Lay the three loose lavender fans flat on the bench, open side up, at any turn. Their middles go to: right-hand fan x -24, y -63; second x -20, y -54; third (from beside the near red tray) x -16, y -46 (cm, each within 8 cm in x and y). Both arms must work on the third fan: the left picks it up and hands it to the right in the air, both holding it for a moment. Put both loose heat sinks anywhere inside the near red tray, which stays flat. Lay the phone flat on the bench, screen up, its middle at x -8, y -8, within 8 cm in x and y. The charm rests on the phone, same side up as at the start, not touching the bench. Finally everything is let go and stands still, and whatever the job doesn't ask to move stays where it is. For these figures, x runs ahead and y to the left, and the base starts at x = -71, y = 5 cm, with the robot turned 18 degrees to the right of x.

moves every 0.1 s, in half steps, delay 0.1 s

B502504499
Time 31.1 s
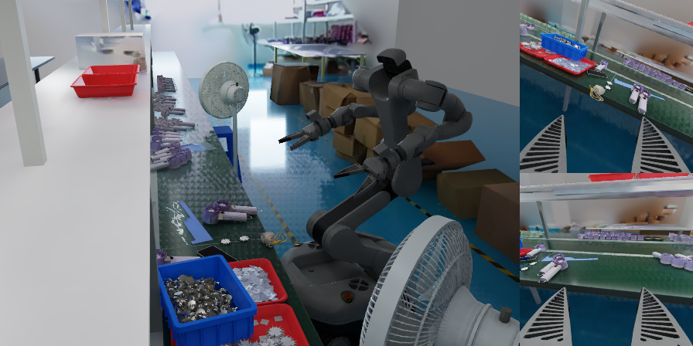C520 R530661780413534466464501593119e689621822 L580668665415538463451469581119e726619737 E500533

B505508496
B508512493
B510516493
B512518492
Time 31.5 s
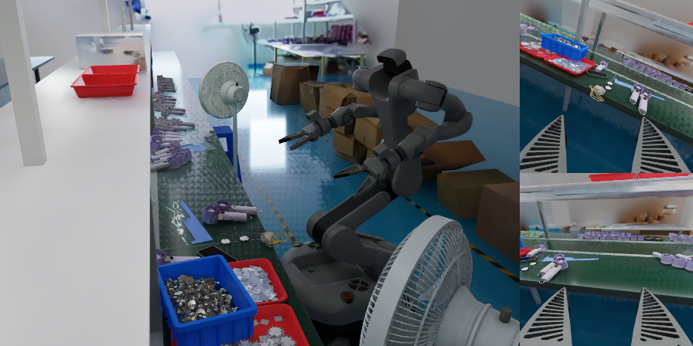C520 R530661779412534466464501593119e689621819 L579668663415538464451469582119e726619735 E500533

B512519491
B512519491
B512519491
B512518491
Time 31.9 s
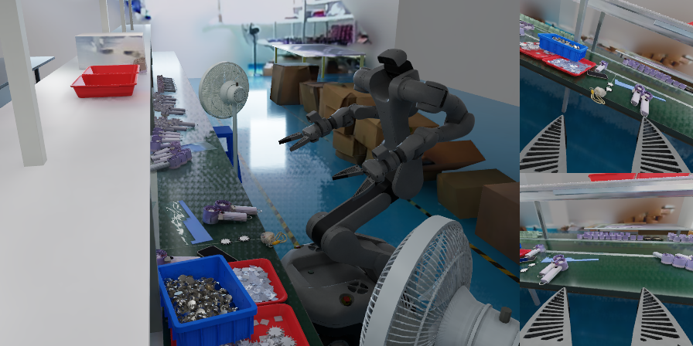C520 R529661775412534468466501594119e690621813 L577668659414538465453469583119e724619728 E500533

B512518491
B512518491
B512519492
B512519491
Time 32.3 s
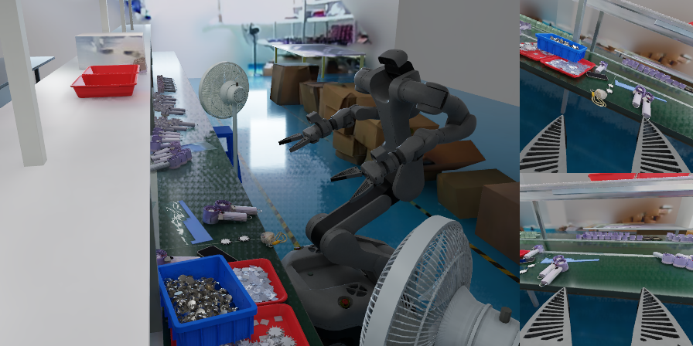C520 R529661772411534469468501595119e690621807 L575668655414538467454469583119e723619721 E500533

B512519491
B513519491
B513519491
B513518492
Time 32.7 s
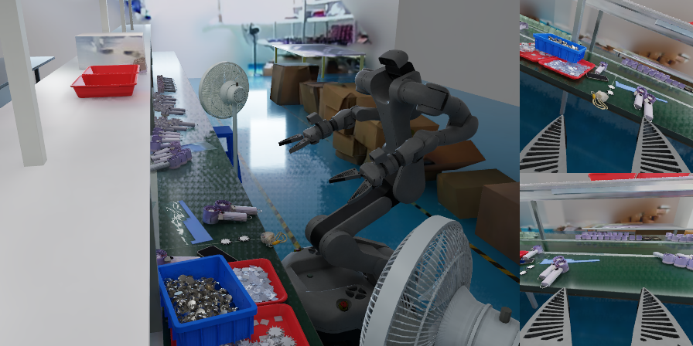C520 R529661768411534471469501595119e690621801 L572668650413538468456469584119e722619714 E500533

B512518491
B512518491
B512519491
B512519491
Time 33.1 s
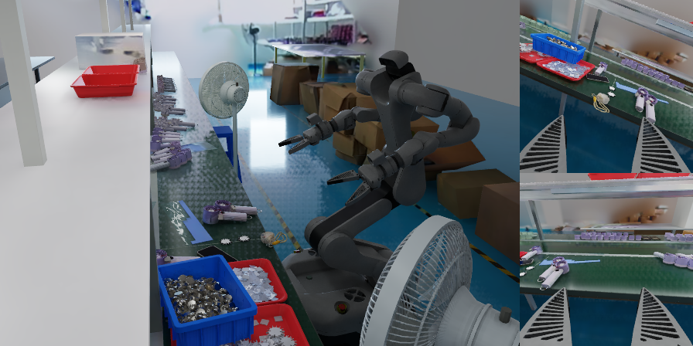C520 R528661765410534472471501596119e690621795 L569668646413538470457469585119e720619707 E500533

B512519492
B512519492
B512519491
B512519491
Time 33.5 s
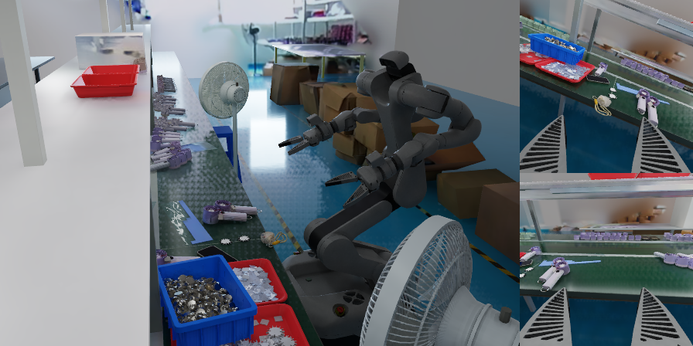C520 R527661761410534474472501596119e690621788 L567668642412538471459469586119e719619701 E500533

B512519491
B512518491
B512518491
B512518491
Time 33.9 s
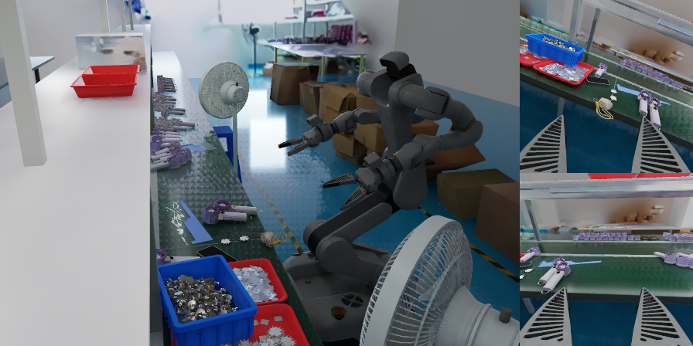C520 R527661758409534475474501597119e690621782 L564668638412538473460469586119e717619694 E500533

B512519492
B512519492
B512519491
B512519491
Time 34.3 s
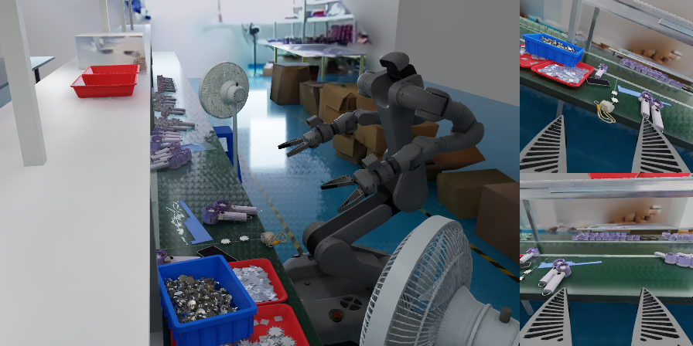C520 R526661755409534477476501597119e689621776 L561668634411538474461469587119e715619687 E500533

B512519491
B512519491
B512519491
B512518491
